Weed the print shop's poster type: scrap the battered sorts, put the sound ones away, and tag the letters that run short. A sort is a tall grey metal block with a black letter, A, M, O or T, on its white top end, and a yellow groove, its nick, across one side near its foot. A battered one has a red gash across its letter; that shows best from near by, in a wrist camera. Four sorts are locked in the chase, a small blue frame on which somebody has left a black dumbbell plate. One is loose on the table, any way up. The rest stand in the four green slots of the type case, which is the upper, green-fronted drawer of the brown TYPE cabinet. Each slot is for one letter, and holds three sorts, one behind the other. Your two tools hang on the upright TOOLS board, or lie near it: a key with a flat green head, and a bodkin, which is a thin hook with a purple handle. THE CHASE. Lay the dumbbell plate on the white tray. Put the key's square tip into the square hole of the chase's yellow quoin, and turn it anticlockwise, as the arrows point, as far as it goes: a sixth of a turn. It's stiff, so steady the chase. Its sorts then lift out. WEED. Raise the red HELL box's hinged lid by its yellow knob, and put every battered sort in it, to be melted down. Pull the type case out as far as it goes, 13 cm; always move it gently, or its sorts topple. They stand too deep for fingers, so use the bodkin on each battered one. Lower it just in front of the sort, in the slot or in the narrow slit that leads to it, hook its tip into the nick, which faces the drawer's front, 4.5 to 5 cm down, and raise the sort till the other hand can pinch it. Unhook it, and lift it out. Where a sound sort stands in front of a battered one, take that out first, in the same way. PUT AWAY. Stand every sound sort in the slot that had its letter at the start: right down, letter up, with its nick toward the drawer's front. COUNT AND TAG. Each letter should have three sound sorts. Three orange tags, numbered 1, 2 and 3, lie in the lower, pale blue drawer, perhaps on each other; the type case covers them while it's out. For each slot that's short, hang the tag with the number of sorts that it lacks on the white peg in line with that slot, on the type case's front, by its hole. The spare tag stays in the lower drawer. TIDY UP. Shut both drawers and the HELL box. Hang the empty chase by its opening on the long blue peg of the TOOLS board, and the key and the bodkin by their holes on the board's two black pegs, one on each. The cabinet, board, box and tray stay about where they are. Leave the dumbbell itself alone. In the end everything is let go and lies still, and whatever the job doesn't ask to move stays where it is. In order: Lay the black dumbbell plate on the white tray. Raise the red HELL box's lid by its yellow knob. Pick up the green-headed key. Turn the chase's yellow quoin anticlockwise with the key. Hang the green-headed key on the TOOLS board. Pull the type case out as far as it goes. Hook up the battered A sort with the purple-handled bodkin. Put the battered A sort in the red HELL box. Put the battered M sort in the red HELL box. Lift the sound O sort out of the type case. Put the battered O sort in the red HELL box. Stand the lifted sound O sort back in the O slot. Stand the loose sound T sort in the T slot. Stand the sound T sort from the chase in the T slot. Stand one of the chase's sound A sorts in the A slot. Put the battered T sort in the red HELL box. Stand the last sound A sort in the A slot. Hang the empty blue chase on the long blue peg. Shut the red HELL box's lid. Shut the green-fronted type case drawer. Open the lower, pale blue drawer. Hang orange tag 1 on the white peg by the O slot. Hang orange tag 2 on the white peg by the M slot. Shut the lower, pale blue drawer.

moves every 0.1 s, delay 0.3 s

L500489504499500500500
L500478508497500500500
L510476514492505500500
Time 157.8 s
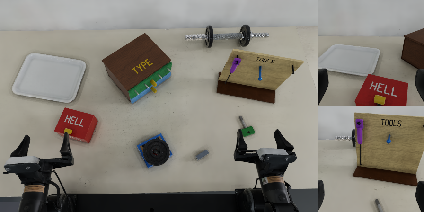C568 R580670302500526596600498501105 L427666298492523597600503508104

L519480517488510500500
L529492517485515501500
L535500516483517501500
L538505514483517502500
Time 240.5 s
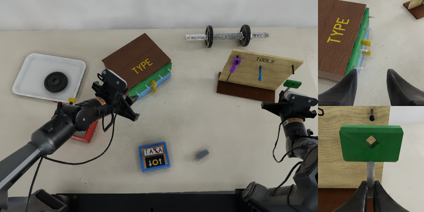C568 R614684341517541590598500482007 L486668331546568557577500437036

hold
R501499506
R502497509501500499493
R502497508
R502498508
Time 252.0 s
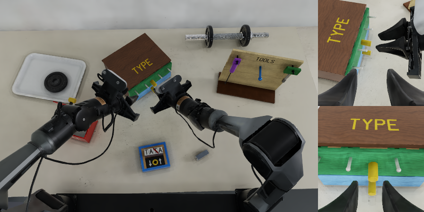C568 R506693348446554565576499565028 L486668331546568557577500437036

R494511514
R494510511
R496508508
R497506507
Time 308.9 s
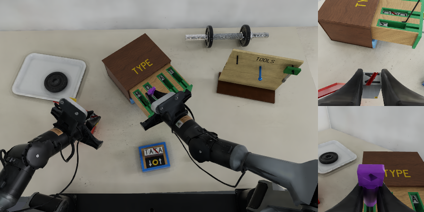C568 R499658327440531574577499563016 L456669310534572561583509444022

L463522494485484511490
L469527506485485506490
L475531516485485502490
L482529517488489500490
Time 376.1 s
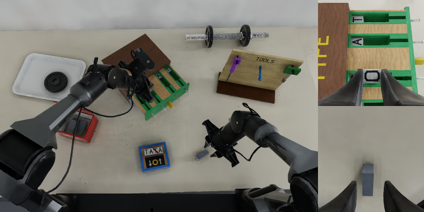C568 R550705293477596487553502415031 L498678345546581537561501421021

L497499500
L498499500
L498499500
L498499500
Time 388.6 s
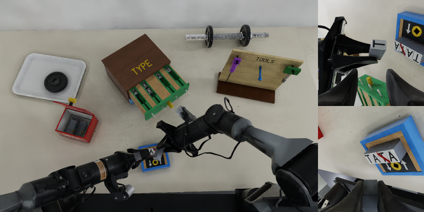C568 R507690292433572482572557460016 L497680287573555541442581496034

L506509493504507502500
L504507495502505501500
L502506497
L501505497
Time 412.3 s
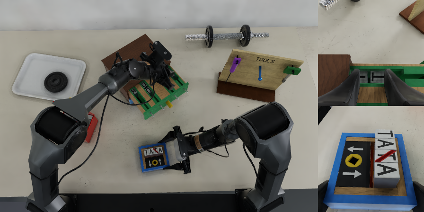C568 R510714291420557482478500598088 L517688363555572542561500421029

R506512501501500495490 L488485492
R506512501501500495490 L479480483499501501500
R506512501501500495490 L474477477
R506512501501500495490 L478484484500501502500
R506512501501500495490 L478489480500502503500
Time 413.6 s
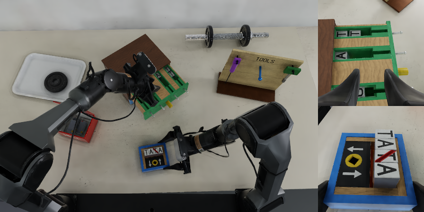C568 R510714291420557482478500598088 L502677340555576534554499416029

R506512501501500495490 L483511459499509506507
R506512501501500495490 L484511458499509506507
R506512501501500495490 L484511460499510506500
R506512501501500495490 L484512460499510506500
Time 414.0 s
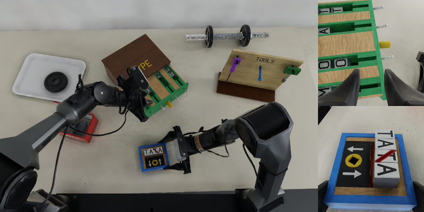C568 R510714291420557482478500598088 L497679327553580528548499412032

R506512501501500495490 L484513459500511505500
R506512501501500495490 L485513459500511505500
R506512501501500495490 L488519461500511504500
R506512501501500495490 L492522463499510503500
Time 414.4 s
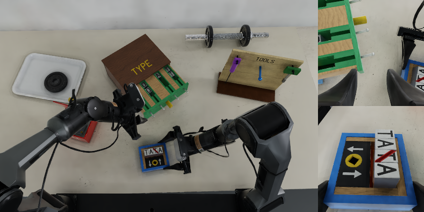C568 R510714291420557482478500598088 L492682314551583521539499408035

R506512501501500495490 L495523467500509503500
R506512501501500495490 L498515480501505501500
R506512501501500495490 L500514486501504501500
R506512501501500495490 L501514489501503501500
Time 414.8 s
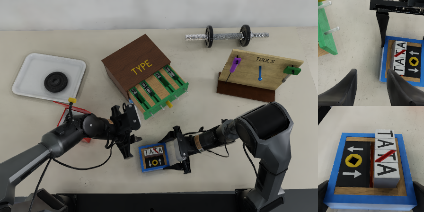C568 R510714291420557482478500598088 L490690299549586513527499404035

R506512501501500495490 L501515489501504501500
R506512501501500495490 L500515490501503501500
R506512501501500495490 L499514492
R506512501501500495490 L499511494500501501500
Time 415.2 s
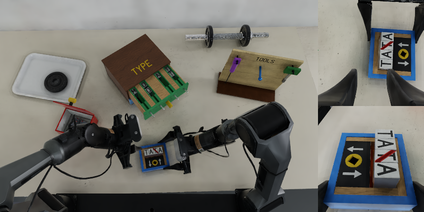C568 R510714291420557482478500598088 L490693295549586512523500403035

R506512501501500495490 L499510495500501502500
R506512501501500495490 L499510495500502502500
R506512501501500495490 L499511494
R506512501501500495490 L498512494500502502500
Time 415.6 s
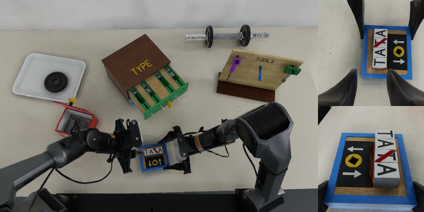C568 R510714291420557482478500598088 L491696293549586511521501402035

R506512501501500495490 L498511495
R506512501501500495490 L498508497
R506512501501500495490 L498506498
R506512501501500495490 L498505499
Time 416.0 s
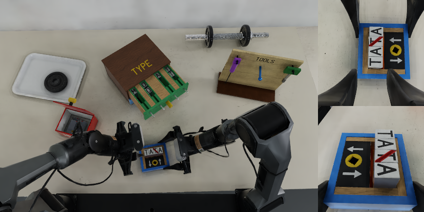C568 R510714291420557482478500598088 L491698292549587510519501402035

R506512501501500495490 L497505499
R506512501501500495490 L497505499
R506512501501500495490 L497505499
R506512501501500495490 L498504499
R506512501501500495490 L499502500
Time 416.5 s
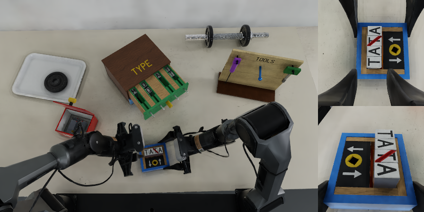C568 R510714291420557482478500598088 L491698291549587510519501402035

R506512501501500495490
R506512501501500495490
R506512501501500495490
R506512501501500495490
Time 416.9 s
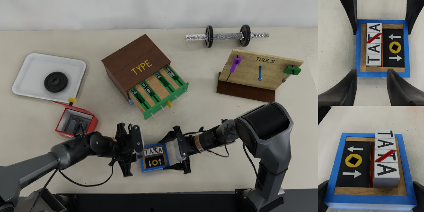C568 R510714291420558482478500598088 L491699291548587510519501402035

R506512501501500495490
R506512501501500495490 L503505499500501500500
R506512501501500495490 L507510498500502500500
R506512501501500495490 L508513498
R506512501501500495490 L508513500
R506512501501500495490 L507511501
R506512501501500495490 L506509501
R506512501501500495490 L504506500
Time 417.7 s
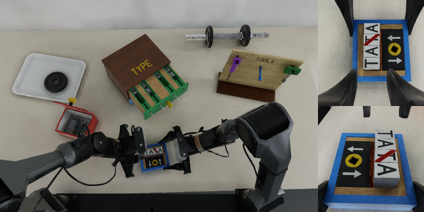C568 R510714291420557482478500598088 L493703291548587509517501402035

R506512501501500495490 L503505500
R506512501501500495490 L504506500
R506512501501500495490 L504507500
R506512501501500495490 L503505500
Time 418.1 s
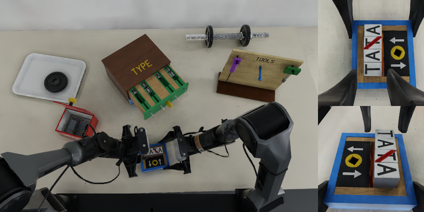C568 R510714291420558482478500598088 L494705292548587510518502402035

R506512501501500495490 L502502500
R506512501501500495490
R506512501501500495490
R506512501501500495490
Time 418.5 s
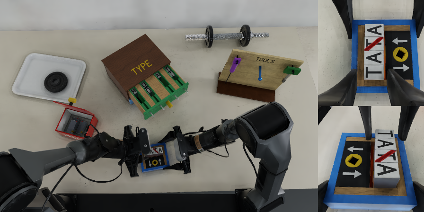C568 R510714291420558482478500598088 L495707292548587510518502402035

R506512501501500495490
R506512501501500495490
R506512501501500495490
R506512501501500495490
R506512501501500495490
R506512501501500495490
R506512501501500495490
R506512501501500495490
R506512501501500495490
R506512501501500495490 L501500498
R506512501501500495490 L502500496
R506512501501500495490 L502500497
R506512501501500495490
R506512501501500495490
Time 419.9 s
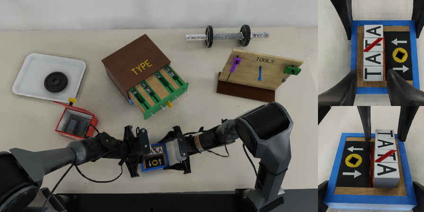C568 R510714291420558482478500598088 L496707291548587510517501402035

R506512501501500495490
R506512501501500495490 L499500501500499500495
R506512501501500495490 L499500501500499500495
R506512501501500495490 L499500501500500500491
R506512501501500495490 L499500501500500500491
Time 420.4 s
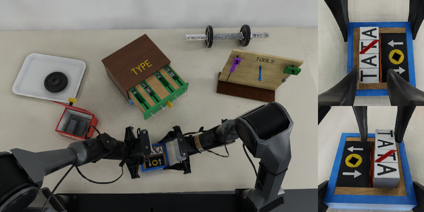C568 R510714291420558482478500598088 L496707291548587509517501401034

R506512501501500495490 L499500501500500500491
R506512501501500495490 L500500501500500500491
R506512501501500495490 L500500500500500500491
R506512501501500495490 L500500500500500500495
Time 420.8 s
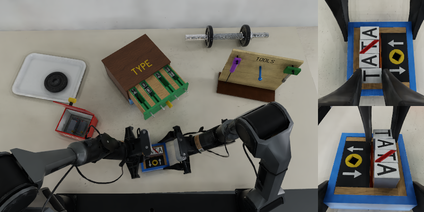C568 R510714291420558482478500598088 L496707291548587510517501402023

R506512501501500495490 L500500500500500500495
R506512501501500495490 L498500502500499500495
R506512501501500495490 L497499504500499500505
R506512501501500495490 L497499505
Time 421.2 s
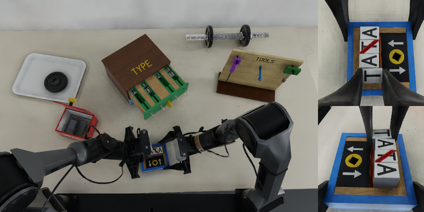C568 R510714291420558482478500598088 L496707291548587510517501402022

R506512501501500495490 L497499505
R506512501501500495490 L498499504
R506512501501500495490 L498499504
R507512501501500495490 L499498504
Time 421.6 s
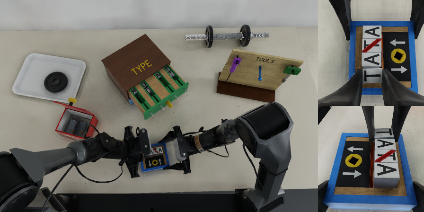C568 R510714291420558482478500598088 L495707291548587509518501402022

R507512500501500495490 L499497504
R507512501501500495490 L499496504
R507512501501500495490 L499495504
R507512500501500495490 L500493503
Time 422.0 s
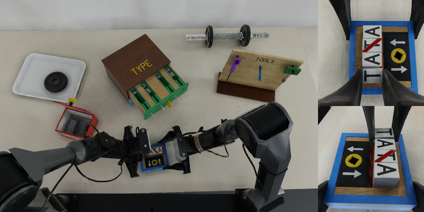C568 R509714291420558482478500598088 L495707291548587509518500402022

R508512501501500495490 L501491501
R507511500501500495490 L501490501
R507511500501500495490 L501489501
R507511500501500495490 L501492501
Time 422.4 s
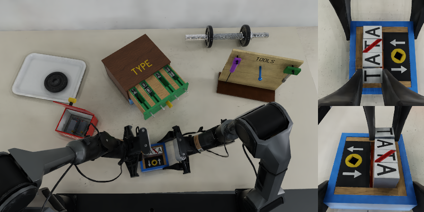C568 R509714291420557482478500598088 L495707291548588509518500402022

R508511500501500495490 L501494501
R508511500501500495490 L502495501
R507511500501500495490 L502495500
R507511500501500495490 L502495500
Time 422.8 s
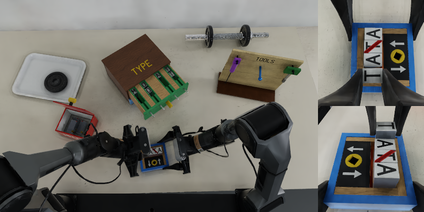C568 R509714291420557482478500598088 L495705292547588509519500402022

R507511500501500495490 L502496501
R508511500501500495490 L501497501
R508511500501500495490 L501497501
R507511500501500495490 L501498501
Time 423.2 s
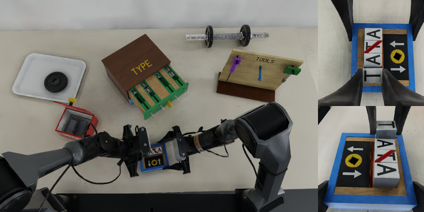C568 R509714291420557482478500598088 L495705292547588510519501402022

R507511500501500495490 L501498501
R507511500501500495490 L501499500
R508511500501500495490
R508511500501500495490
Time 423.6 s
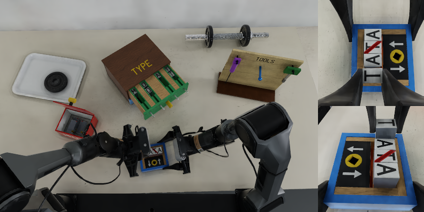C568 R509714291420558482478500598088 L495704292548587510518501402022

R507511500501500495490 L501496501
R507511500501500495490 L501492500
R507511500501500495490 L500490500
R508511500501500495490 L500490499
R508511500501500495490 L500486499
R507511501501500495490 L499481499
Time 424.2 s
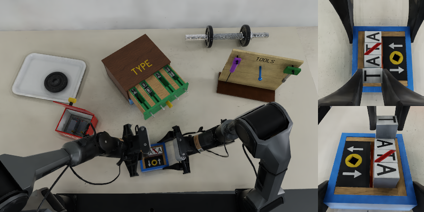C568 R509714291420558482478500598088 L495702292548587510518501402022

R507511500501500495490 L499480499
R507511500501500495490 L499482499
R508511500501500495490 L499490499
R508511500501500495490 L500496499
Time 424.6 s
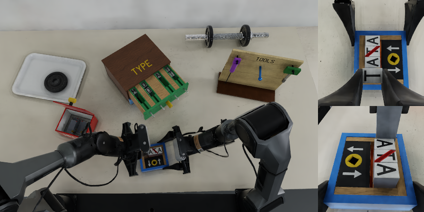C568 R509714291420558482478500598088 L495696292548587510518501402022

R507511500501500495490
R507511500501500495490
R507511500501500495490
R508511500501500495490
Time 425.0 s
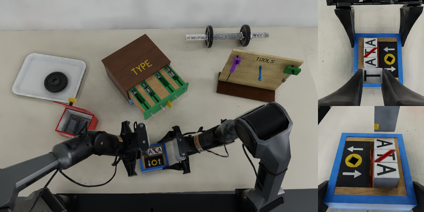C568 R509714291420558482478500598088 L495694291548587509518500402022

R508511500501500495490
R507511500501500495490
R507511500501500495490
R507511500501500495490
R508511501501500495490
R508511501501500495490
R507511500501500495490
R507511500501500495490
R507511500501500495490 L502492510498497498490
R508511500501500495490 L505484519496493497490
R508511500501500495490 L510472532493489495490
R507511500501500495490 L513465539490486493490
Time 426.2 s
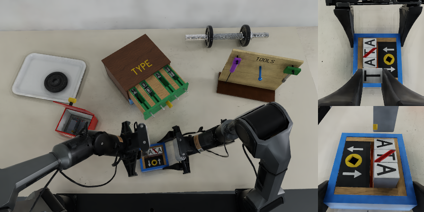C568 R509714291420558482478500598088 L496692292549587510519500402022

R507511500501500495490 L513462543488486494490
R507511500501500496490 L513462544488487494490
R508511500501500495490 L513470539489489496490
R507511500501500495490 L512478535490491496490
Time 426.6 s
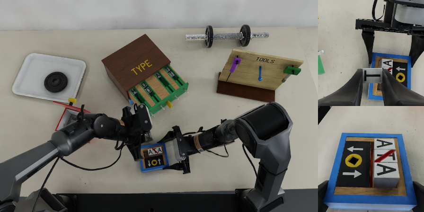C568 R509714291420558482478500598088 L501679307555583511533491406022

R507511500501500495490 L511484533490493497490
R507511500501500495490 L506492521493496498490
R507511500501500495490 L507496523493496498490
R508511500501500495490 L510499528492495497490
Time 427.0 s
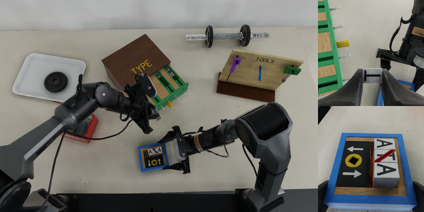C568 R509714291420558482478500598088 L505670320559580510541481411022

R508511500501500495490 L514498536492494495490
R507511500501500495490 L516502539492493494490
R507511500501500495490 L517505538492494493490
R507511500501500495490 L517508537492494493490
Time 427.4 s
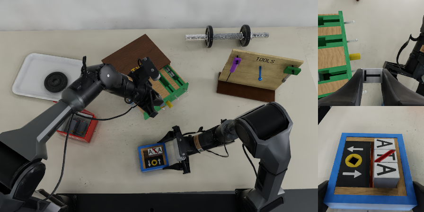C568 R509714291420558482478500598088 L508668329560579509544477414022

R508511500501500495490 L517510537493495492490
R508511500501500495490 L516511536494496492490
R507511501501500495490 L514510532495497492490
R507511500501500495490 L510508523496498494490
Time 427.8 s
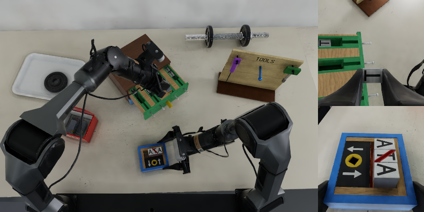C568 R509714291420558482478500598088 L514670342565576509548469418022

R507511500501500495490 L509506518497498494490
R508511500501500495490 L508505516498499495490
R508511500501500495490 L507504515498499495490
R507511500501500495490 L505504513498499496490
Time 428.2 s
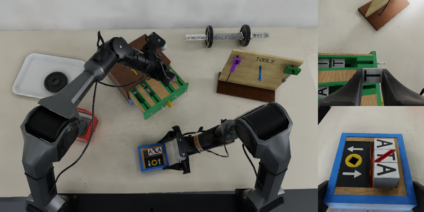C568 R509714291420558482478500598088 L518674352569572510549463421022

R507511500501500495490 L504504510498500496490
R507511500501500495490 L502502506498500497490
R508511500501500495490 L501504503
R508511500501500495490 L500506502
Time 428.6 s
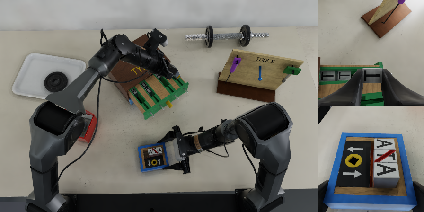C568 R509714291420558482478500598088 L520675357571569511549461422022

R507511501501500495490 L500508502
R507511500501500495490 L500510501
R507511500501500495490 L499508501
R507511500501500495490 L499505501
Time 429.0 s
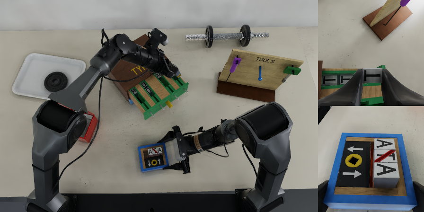C568 R509714291420558482478500598088 L520676358572569510549461422022

R508511500501500495490 L499504501
R508511500501500495490 L498504501
R507511500501500495490 L498504501
R507511500501500495490 L498504501
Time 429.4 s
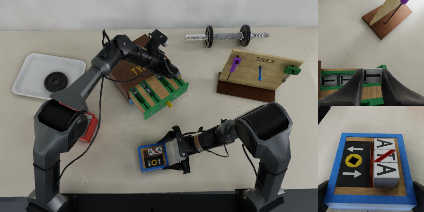C568 R509714291420558482478500598088 L521677358572569510548460422022

R508511500501500495490 L499503501
R508511501501500495490 L499502501
R507511500501500495490
R507511500501500495490
R507511500501500495490
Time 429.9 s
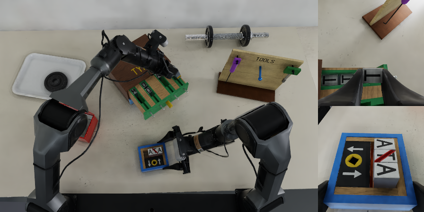C568 R509714291420558482478500598088 L520678358573568509548459422022

R508511500501500495490
R508511500501500495490
R507511500501500495490
R507511500501500495490 L501504499
R507511500501500495490 L502507498501500501490
R508511500501500495490 L502510499
R508511500501500495490 L502510500
R508511500501500495490 L499507500501500501490
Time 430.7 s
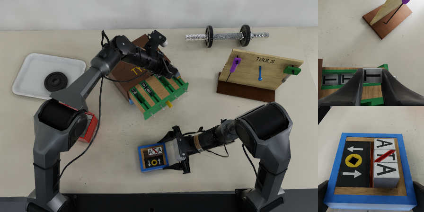C568 R509714291420558482478500598088 L520679358572568509548459423022

R507511500501500495490 L497506499
R507511500501500495490 L495507498
R507511500501500495490 L494508497
R508511500501500495490 L495507496
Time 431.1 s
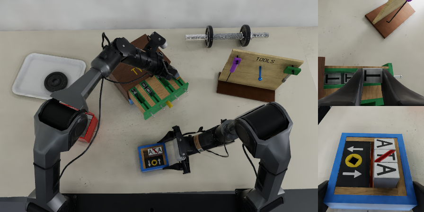C568 R509714291420558482478500598088 L520681358572568511549460422022

R508511500501500495490 L496507496
R507511500501500495490 L499507497497500505490
R507511500501500495490 L501508497495501507490
R507511500501500495490 L501508499494501509490
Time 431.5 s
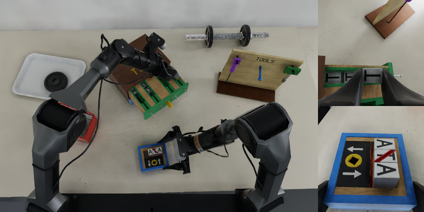C568 R509714291420558482478500598088 L519681358573568511549461422022

R508511500501500495490 L502509500493501511490
R508511500501500495490 L502510499493501511490
R507511500501500495490 L502511499493501511490
R507511500501500495490 L501512498495501509490
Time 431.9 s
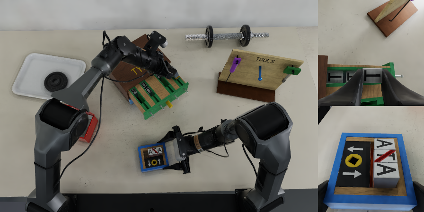C568 R509714291420558482478500598088 L520680359569572508551460424022

R507511500501500495490 L500512497496500506490
R508511500501500495490 L497513499497500505490
R508511500501500495490 L495513502497500505490
R507511500501500495490 L495513503497500505490
